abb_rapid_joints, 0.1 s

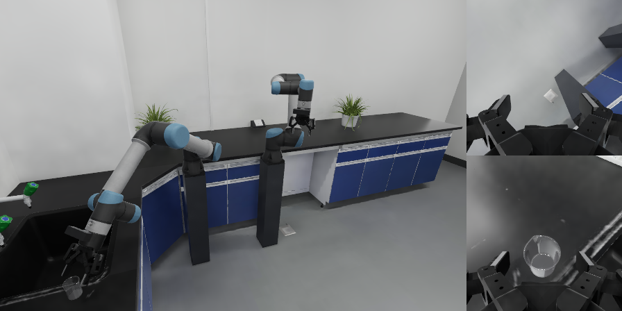R joints -222 -31 67 -171 -90 0, 777 -825 61, 52 -47 -71, -67 -74 0, 84. L joints -204 -117 116 -90 -90 19, 329 299 316, 1 -1 -100, -68 -74 0, 85. Camera 1490 -500 757, -87 29 -39, 31 95 0
T_ROB_R: MoveAbsJ [-222.5,-30.8,66.7,-170.8,-89.7,-0.1], vmax, fine, tool0;
T_ROB_R: g_MoveTo 84.5;
T_ROB_L: MoveAbsJ [-204.1,-117.2,116.4,-90.1,-90.5,18.6], vmax, fine, tool0;
T_ROB_L: g_MoveTo 84.9;

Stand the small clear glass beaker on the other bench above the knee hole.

T_ROB_R: MoveAbsJ [-222.4,-27.0,62.4,-169.9,-89.8,-0.1], vmax, fine, tool0;
T_ROB_R: g_MoveTo 85.0;
